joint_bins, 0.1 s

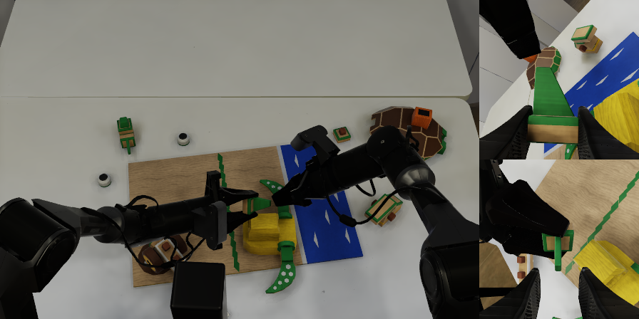R joints 12 99 -70 51 64 -54, 314 -80 195, 2 72 -69, 69 -51 -51, 25. L joints -32 105 -43 45 -49 33, 318 -20 150, 41 -87 -26, -61 -4 -79, 31. Camera -239 -34 1082, 58 3 -82, 6 -100 0

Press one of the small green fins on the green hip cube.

128 128 128 128 128 128 64 128 128 127 129 129 126 0
